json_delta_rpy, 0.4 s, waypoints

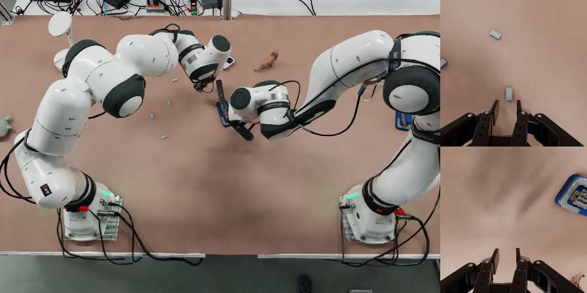R 319 -141 75, 29 -30 -91, 73 68 0, 32. L 514 117 38, 17 24 -96, 78 -62 -2, 32. Camera -286 19 1137, 42 1 -91, 1 -100 -1

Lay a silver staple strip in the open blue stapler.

{"right": {"position": {"x": 28.0, "y": -24.9, "z": 9.7}, "rotation": {"roll": 1.7, "pitch": 2.2, "yaw": -20.3}}, "left": {"position": {"x": 0.1, "y": 0.8, "z": 9.1}, "rotation": {"roll": -0.6, "pitch": -0.7, "yaw": 2.0}}}
